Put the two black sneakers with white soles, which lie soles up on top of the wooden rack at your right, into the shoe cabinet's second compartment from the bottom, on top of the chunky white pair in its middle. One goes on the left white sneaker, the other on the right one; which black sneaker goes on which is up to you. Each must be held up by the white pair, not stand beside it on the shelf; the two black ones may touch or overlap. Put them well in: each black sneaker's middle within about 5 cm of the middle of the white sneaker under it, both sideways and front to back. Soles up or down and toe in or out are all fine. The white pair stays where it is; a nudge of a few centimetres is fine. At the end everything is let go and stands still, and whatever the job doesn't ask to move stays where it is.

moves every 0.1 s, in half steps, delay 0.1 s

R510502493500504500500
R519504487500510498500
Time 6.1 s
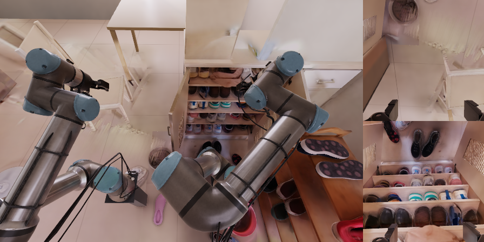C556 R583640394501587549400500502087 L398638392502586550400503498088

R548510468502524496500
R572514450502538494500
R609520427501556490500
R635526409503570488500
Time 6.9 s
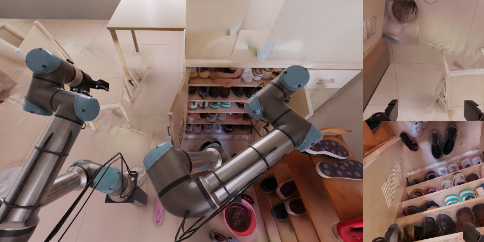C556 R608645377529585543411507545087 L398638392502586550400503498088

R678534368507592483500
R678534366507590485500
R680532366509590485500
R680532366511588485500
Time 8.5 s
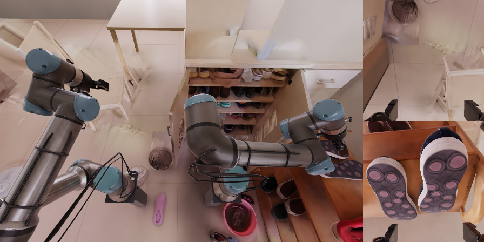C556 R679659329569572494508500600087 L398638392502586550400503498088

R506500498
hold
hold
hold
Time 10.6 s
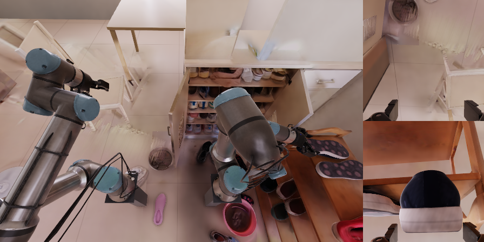C556 R672680337594533491510500600087 L398638392502586550400503498088

R502540500499500490500
R500526500
R500516500
R498508500
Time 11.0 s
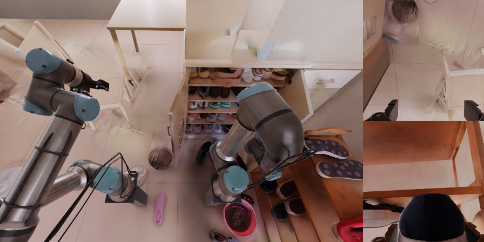C556 R673684337595529491510499600087 L398638392502586550400503498088

R498506500
hold
hold
hold
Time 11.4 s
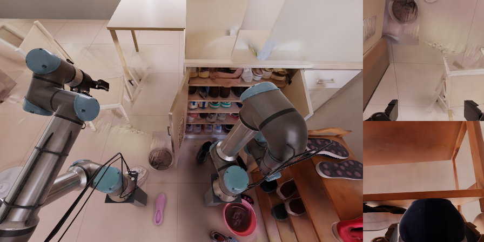C556 R673685337595529491510500600087 L398638392502586550400503498088

hold
hold
R502498500500500500460
R502498500500500500460
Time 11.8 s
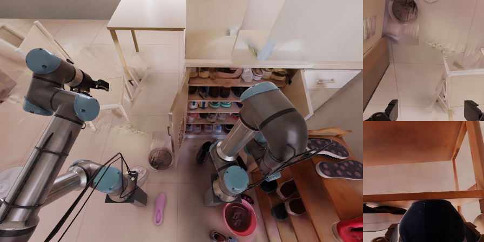C556 R673685337595529491510500600087 L398638392502586550400503498088

R502498500500500500460
hold
R502498500500500500460
R502498500500500500460
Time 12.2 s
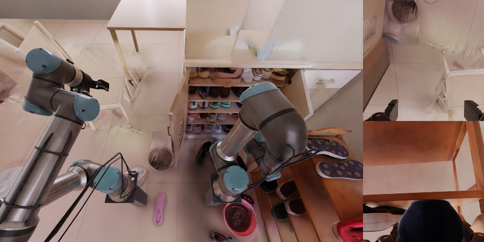C556 R673685337595529491510500600078 L398638392502586550400503498088

R500488500500500500460
R498476500
R486444501
R476416502500498496490
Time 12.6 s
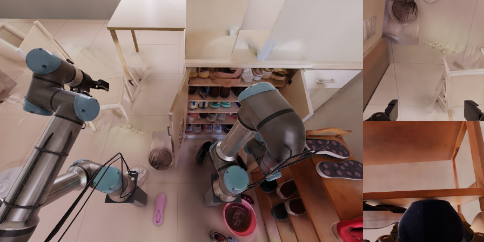C556 R673683337595529491510500600078 L398638392502586550400503498088

R450380506501498492490
R426354508503496486490
R405338513505494482490
R387328521506492477490
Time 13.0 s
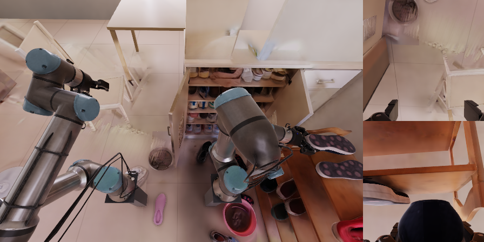C556 R667668338596526492508499600078 L398638392502586550400503498088

R374330532508488475490
R365336540508484475490
R354350555510476477490
R345364568510470479490
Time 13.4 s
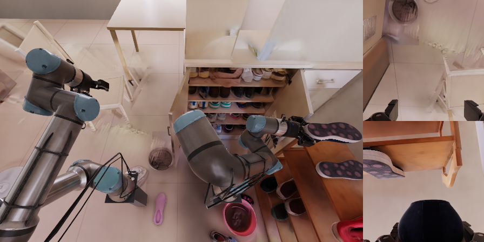C556 R652648342599516498502495600078 L398638392502586550400503498088

R334396587511460483490
R327422600511452489490
R324464612510446495490
R322496618506440502490
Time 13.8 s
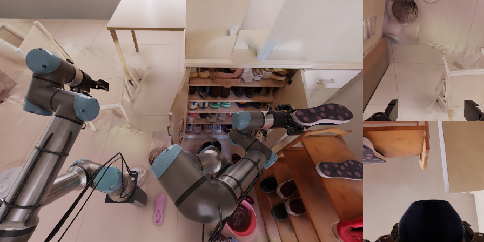C556 R632636353598509516485492598078 L398638392502586550400503498088

R331538619502440506490
R336572617497440512490
R348608610491444517490
R357632601487448519490
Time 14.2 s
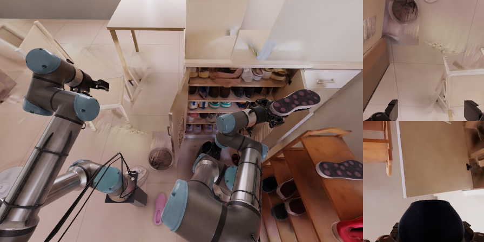C556 R612640368591512540461490592078 L398638392502586550400503498088

R369654592484454521490
R378666586480460522490
R388678577476464522490
R393686572474468522490
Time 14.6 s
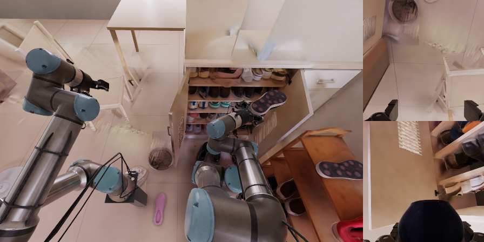C556 R596659379580523555445492583078 L398638392502586550400503498088

R401692566472470522490
R404696561472472522490
R412700557472476522490
R416702555472478522490
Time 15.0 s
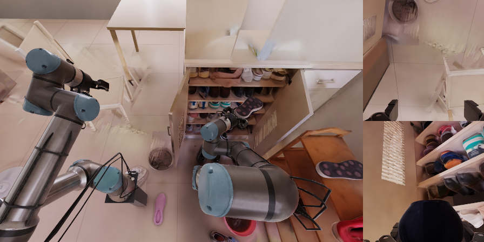C556 R585681388570537561436496576078 L398638392502586550400503498088

R422706550471478520490
R428708550471478520490
R433710547471478518490
R439712547473480518490
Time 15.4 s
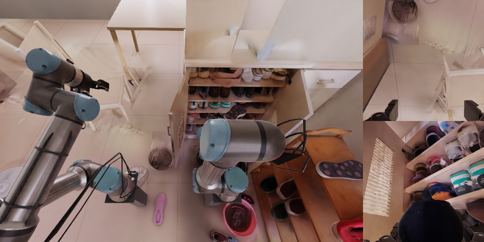C556 R576706395561550562429499570078 L398638392502586550400503498088

R450714548477478516490
R458714549481478513490
R476712552490474507490
R492710553498472500490
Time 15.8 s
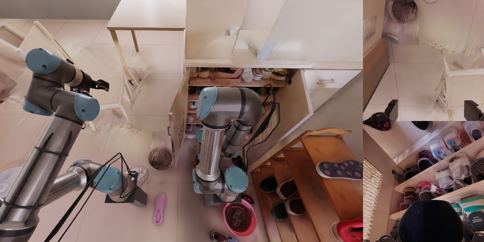C556 R570731401552559562423500564078 L398638392502586550400503498088

R510690551508472493490
R524672546515472489490
R527634534517476489490
R526600524517480489490
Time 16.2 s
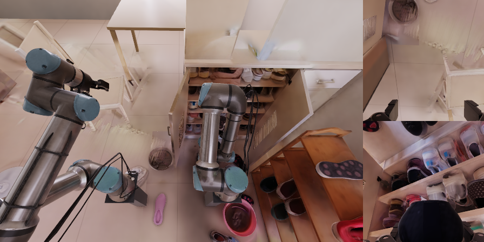C556 R571753409545555570416500554078 L398638392502586550400503498088

R517564513511488491490
R510538505508492495490
R504520500504496498490
R502510498
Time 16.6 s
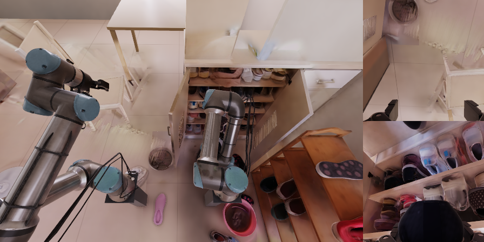C556 R573761410543550575413500550078 L398638392502586550400503498088

R500506498
hold
hold
hold
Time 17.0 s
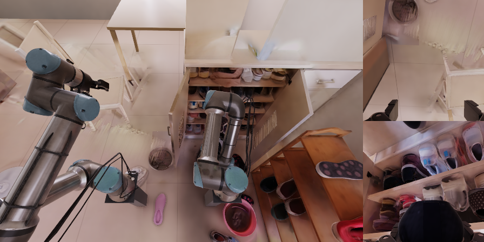C556 R573761410543550575413500549078 L398638392502586550400503498088

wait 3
R507504508504498498490
R511510515506494498490
R527528536515486493490
R540542555521478490490
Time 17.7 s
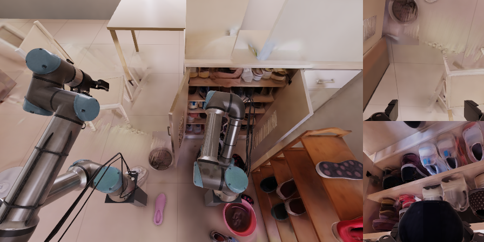C556 R574762411542549577412500548078 L398638392502586550400503498088

R552554576529472488490
R561560590533468485490
R566558603531468486490
R567552609529468488490
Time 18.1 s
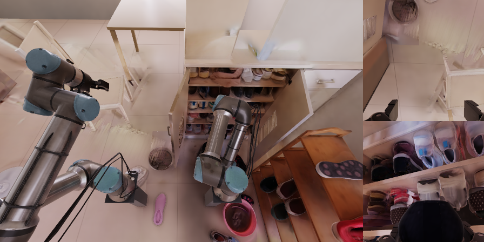C556 R580769421534537586407499537078 L398638392502586550400503498088

R565542615525470490490
R563534620521472492490
R557528622517476493490
R554522624516478495490
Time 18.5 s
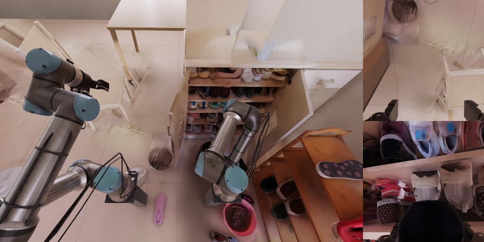C556 R588774435525526593403499526078 L398638392502586550400503498088

R548518623512484495490
R542512623510486497490
R535506620508490497490
R531504616508494497490
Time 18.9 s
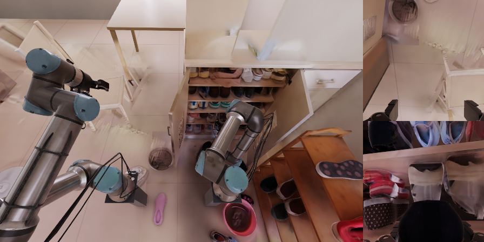C556 R593777450519522596402500519078 L398638392502586550400503498088

R524502606506496500490
R520500601
R519498591
R517498585
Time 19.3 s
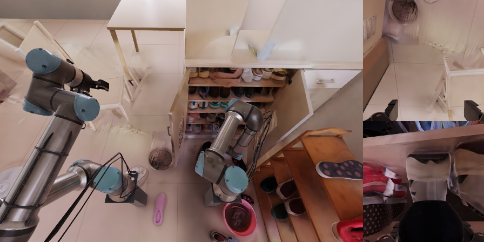C556 R596778462517520597402500517078 L398638392502586550400503498088

R513498571502500500490
R511498561
R507496544502500500514
R506496530502500500510
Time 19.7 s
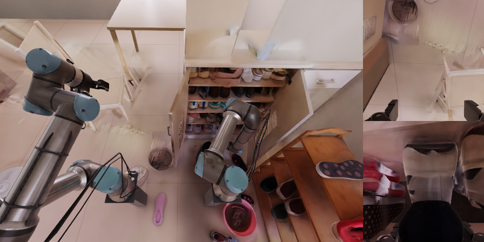C556 R598778470517519597401500517078 L398638392502586550400503498088

R503496518502500500510
R503496512502500500510
R502496506500500500508
R500498504
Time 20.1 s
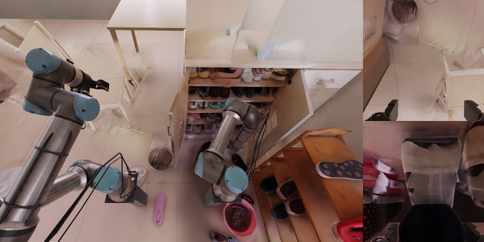C556 R598778472517518597401500517087 L398638392502586550400503498088

hold
hold
hold
hold
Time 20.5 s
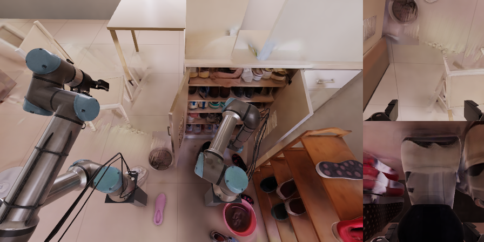C556 R598778472517519597401500517087 L398638392502586550400503498088

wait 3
R499500488
R496500476
R492498444
R487496415
R483492381
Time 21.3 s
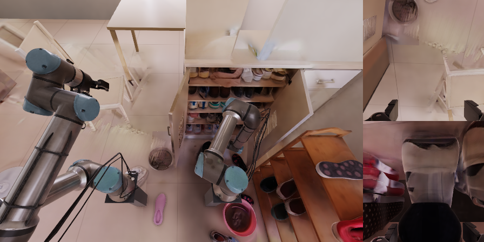C556 R597777469517519597401500517087 L398638392502586550400503498088

R481488355498502500500
R491470334490510501500
R504450321484516503500
R524426320474526506500
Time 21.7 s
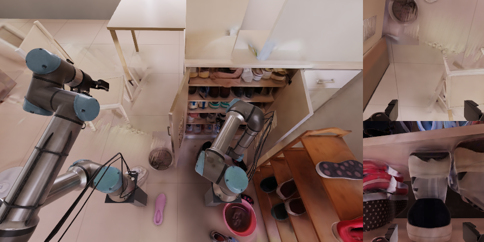C556 R596775451519521596402500519087 L398638392502586550400503498088

R541402324468532506500
R557386331464540507500
R568376338462544507500
R578368346460546507500
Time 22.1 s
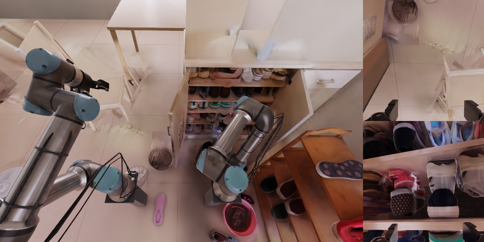C556 R601763430531534589406501533087 L398638392502586550400503498088

R585366349460548507500
R589364353462548507500
R591364355464548505500
R593366352468548504500
